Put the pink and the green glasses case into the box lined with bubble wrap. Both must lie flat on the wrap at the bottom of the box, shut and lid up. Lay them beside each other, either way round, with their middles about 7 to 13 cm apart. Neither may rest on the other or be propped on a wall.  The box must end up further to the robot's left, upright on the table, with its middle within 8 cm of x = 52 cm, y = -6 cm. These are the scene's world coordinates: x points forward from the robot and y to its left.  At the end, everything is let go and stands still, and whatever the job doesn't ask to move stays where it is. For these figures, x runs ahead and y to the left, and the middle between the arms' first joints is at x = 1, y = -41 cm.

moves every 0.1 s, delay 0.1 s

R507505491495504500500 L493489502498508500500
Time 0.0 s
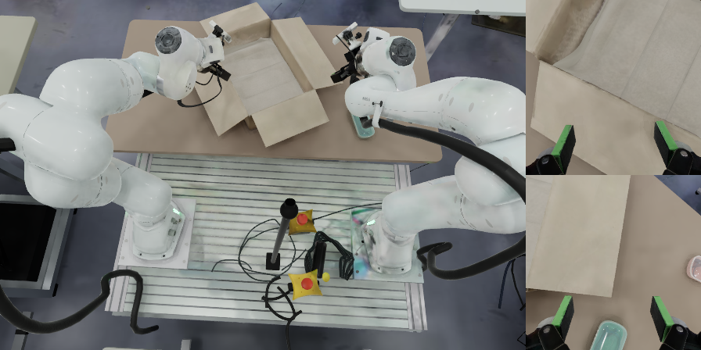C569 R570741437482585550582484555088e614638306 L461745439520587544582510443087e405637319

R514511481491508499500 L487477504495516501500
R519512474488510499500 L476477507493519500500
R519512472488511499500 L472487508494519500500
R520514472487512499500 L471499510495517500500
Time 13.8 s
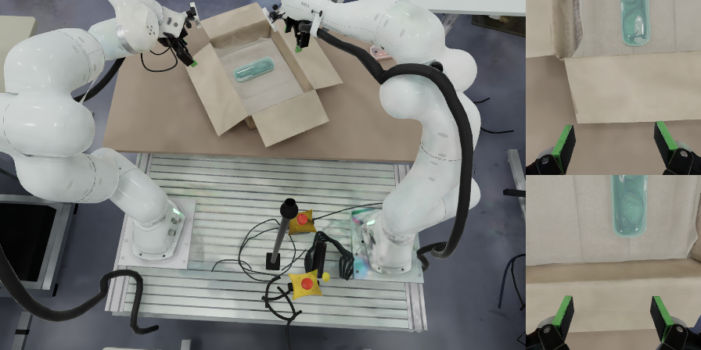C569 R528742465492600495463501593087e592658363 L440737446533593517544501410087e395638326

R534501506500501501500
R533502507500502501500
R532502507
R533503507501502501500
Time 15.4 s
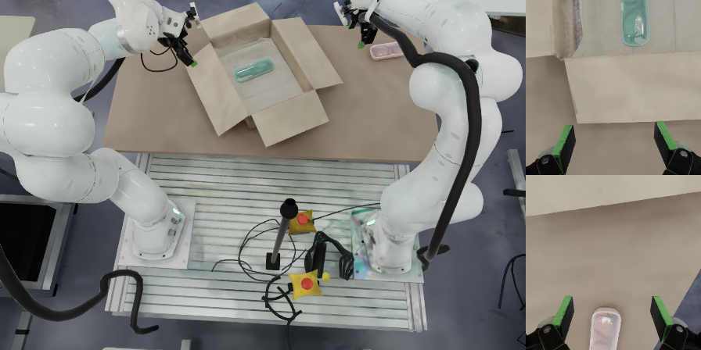C569 R586749475491599496473501596087e609654361 L440737446533593517544501410087e395638326

R532508509501502500500
R532508509
R533508509500502501500
R532508509
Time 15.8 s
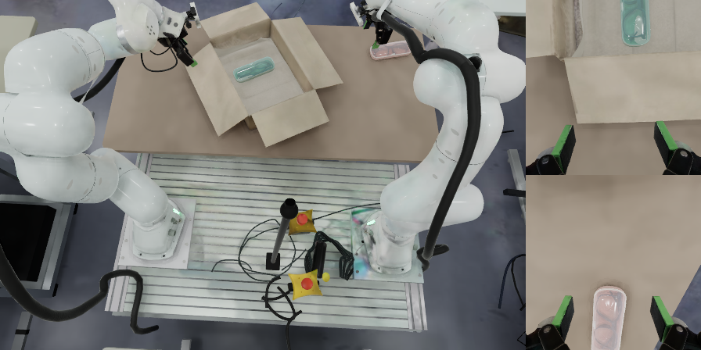C569 R600752478491600497475501597087e612655363 L440737446533593517544501410087e395638326

R532509509500501501500
R529508508500502500500
R525506507
R521505507
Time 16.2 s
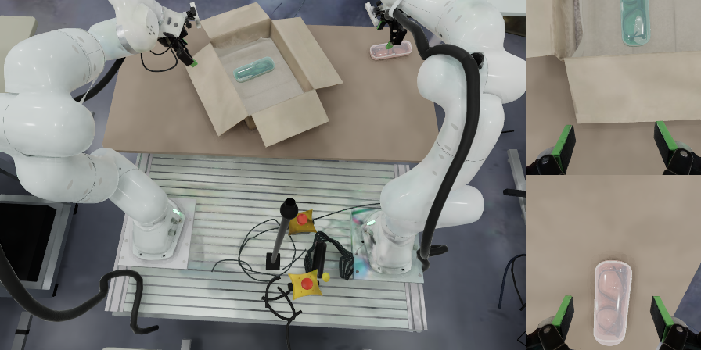C569 R614755480491600497478501597087e616657365 L440737446533593517544501410087e395638326

R511503504
R508502503
R508502504500501501500
R512503504
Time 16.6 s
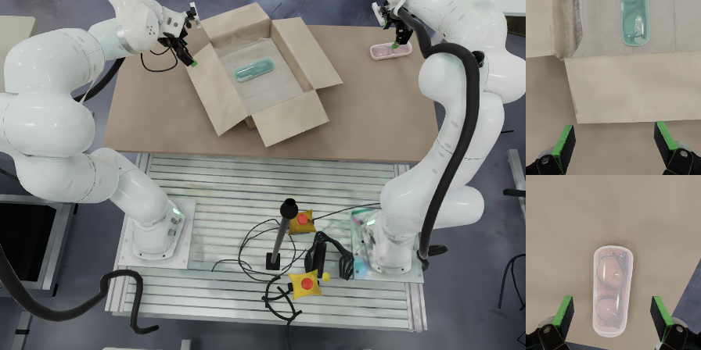C569 R619756481491600497478501598087e617659367 L440737446533593517544501410087e395638326

R510503504
R506502503
R505502503
R507503502500501500500
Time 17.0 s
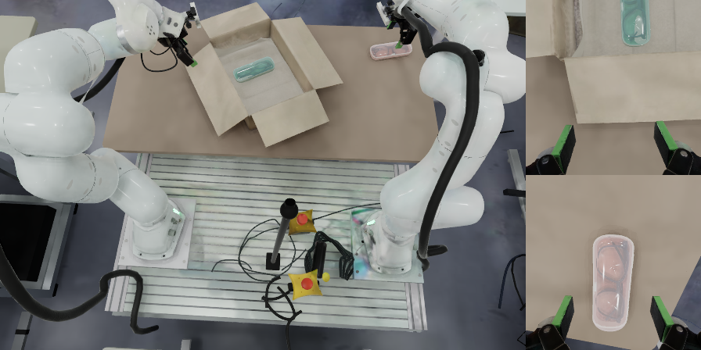C569 R623757482490599497479501598087e618660368 L440737446533593517544501410087e395638326

R507502503
R504501502
R502501502
hold
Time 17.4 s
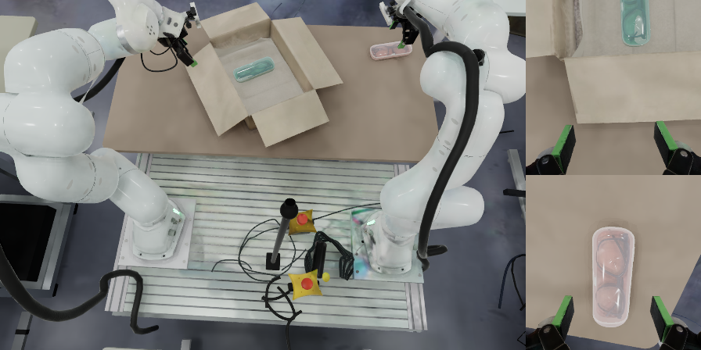C569 R625758483491600497479501598087e619660369 L440737446533593517544501410087e395638326

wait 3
R500514502501501501500
R500527502501502500500
R501537502
R500534501
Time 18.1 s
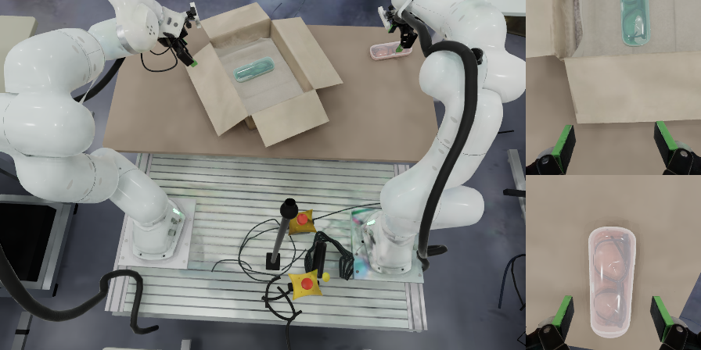C569 R626765483490599498481500598087e619662370 L440737446533593517544501410087e395638326

R501523501
R501516500
R500507500500501500460
R500502500500501500460
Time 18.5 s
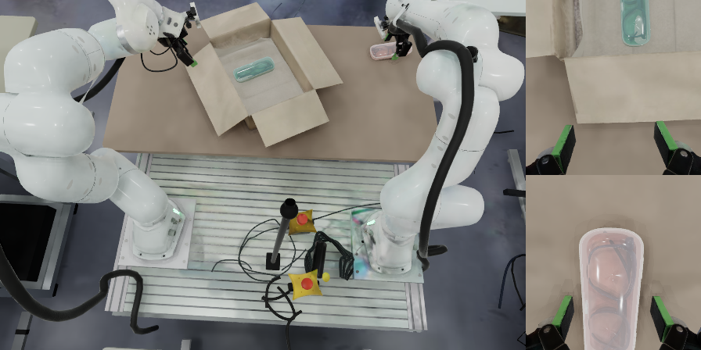C569 R626775483490599498481501598086e620665373 L440737446533593517544501410087e395638326

R500499500500500500460
R500499500500500500460
R500500499500500500460
R500500499500500500460
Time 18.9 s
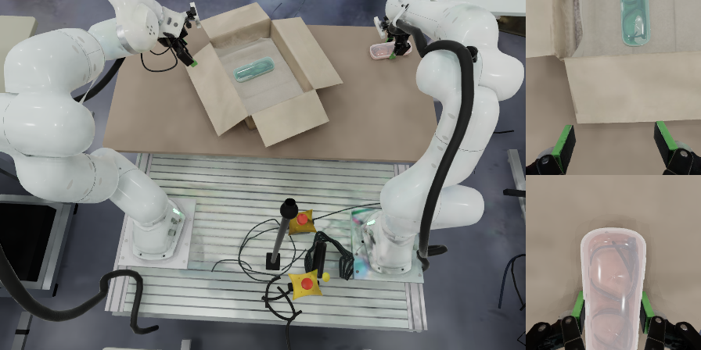C569 R626775483490600498482500598060e620665373 L440737446533593517544501410087e395638326

R500500499500500500460
R500500499500500500460
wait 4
R500492500
R500485500
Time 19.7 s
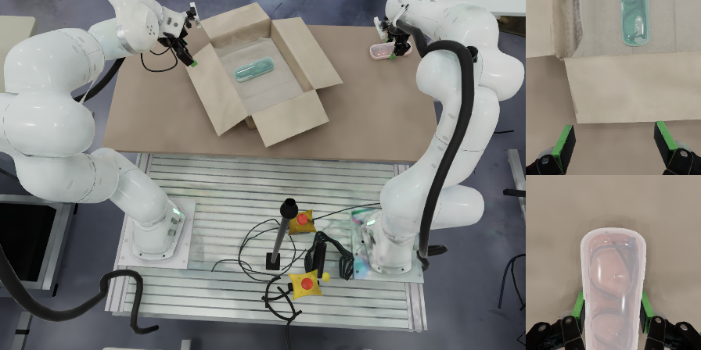C569 R626774483490600498482500598060e619665373 L440737446533593517544501410087e395638326

R500471500
R500463500
R500475500
R500493500
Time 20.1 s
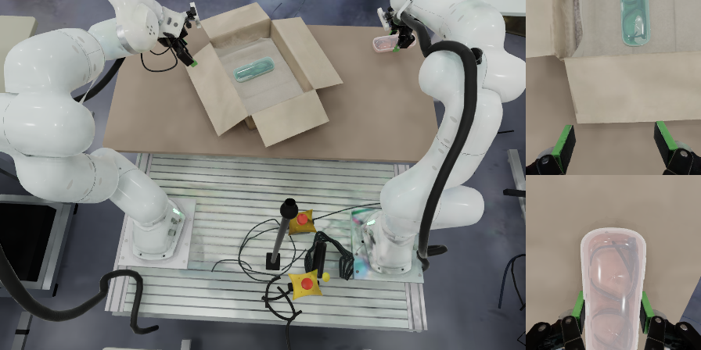C569 R626763483490599498482500598060e619662370 L440737446533593517544501410087e395638326

R501506501
R501503502
R500497501
R500498500
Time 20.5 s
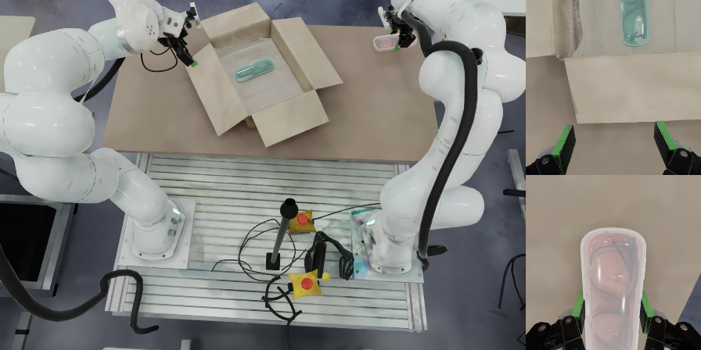C569 R626763483490599498482500598060e619662370 L440737446533593517544501410087e395638326

hold
hold
hold
R488494496
R477486491500498500490
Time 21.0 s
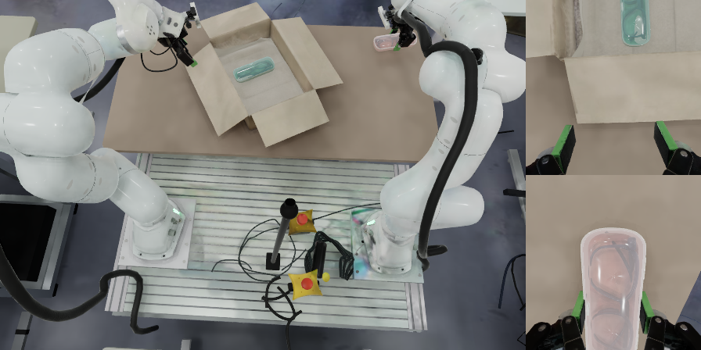C569 R625763483490599498482501598060e619661369 L440737446533593517544501410087e395638326

R468481486
R471481484500498500490
R474485486
R473484487500498500490
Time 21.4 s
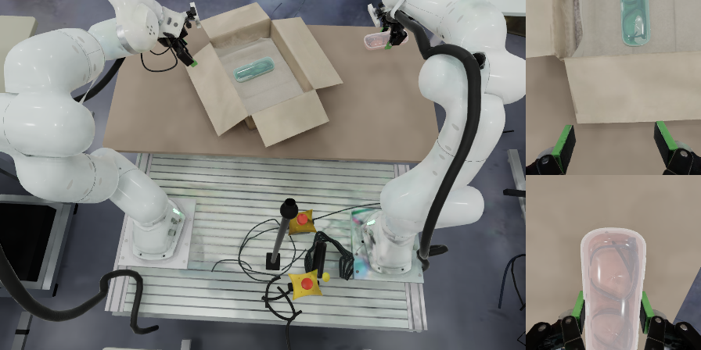C569 R613756479490599497479500598060e616656364 L440737446533593517544501410087e395638326

R471483486
R471483485500498500490
R472485486
R471486486500498500490
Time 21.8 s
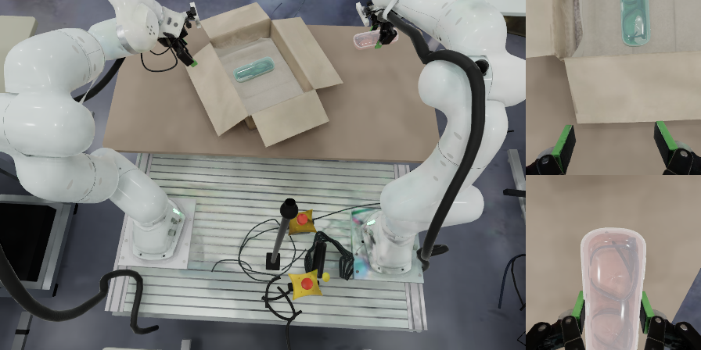C569 R601749474490599497476500597060e613652359 L440737446533593517544501410087e395638326

R471487486
R470489485500498500490
R470491485500498500490
R469493485500498500490
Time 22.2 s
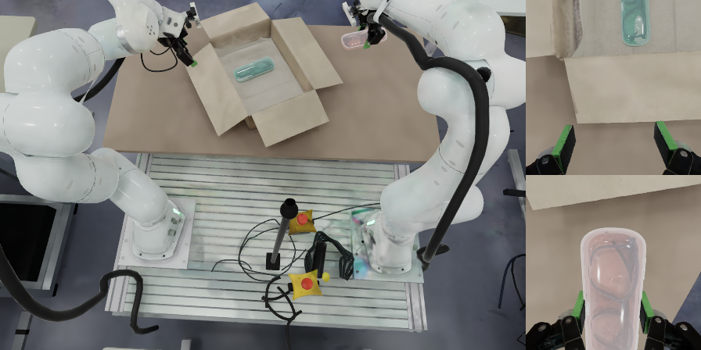C569 R588744469490599497473500596060e610649354 L440737446533593517544501410087e395638326

R469495486500498500490
R469497486500498500490
R469498486500498500490
R469499485501498500490
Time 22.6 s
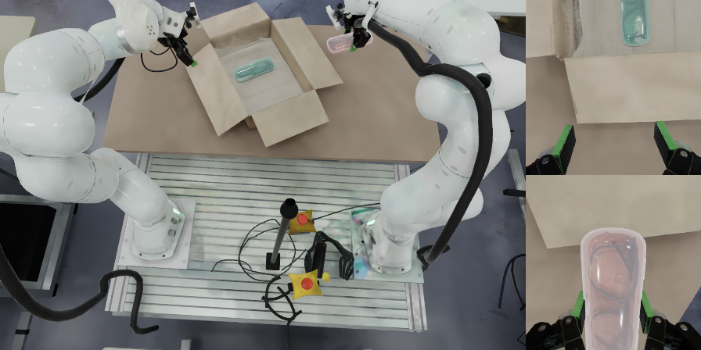C569 R574742463490599496470501595060e607647351 L440737446533593517544501410087e395638326

R469499485501498500490
R469500485
R468500487500498500490
R468500487
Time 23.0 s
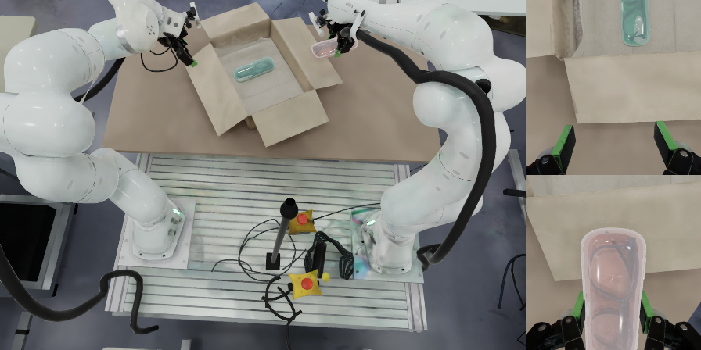C569 R560741457490599496467500594060e604646348 L440737446533593517544501410087e395638326

R468500486500498500490
R469500486
R469500487500498500490
R469501487
